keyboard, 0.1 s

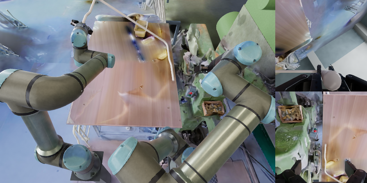R 353 623 533, 1 88 48, -100 -1 2, 88. L -335 641 936, -20 36 91, -83 -55 3, 18. Camera 1084, 2 83 56, 100 -2 0

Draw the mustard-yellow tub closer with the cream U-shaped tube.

L> w6 x18
